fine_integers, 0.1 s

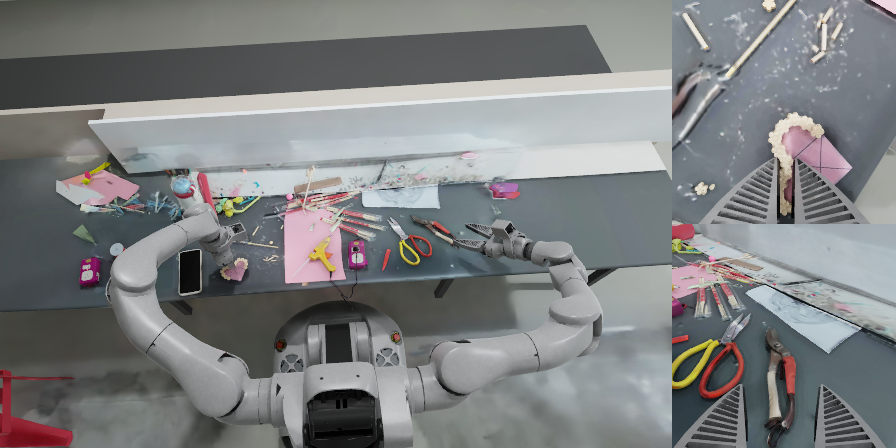R 527 -465 86, 58 55 -60, 69 -72 1, 69. L 496 353 36, 0 -1 -100, -88 -47 1, 12. Camera -81 0 1358, 47 -2 -88, -7 -100 -2
52683,-46512,8637,-23664,-9527,-11839,6889,49575,35254,3624,26874,-16130,37,1213

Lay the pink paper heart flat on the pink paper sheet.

52692,-46500,8649,-23666,-9523,-11860,7014,49822,35325,5241,26923,-16144,52,576
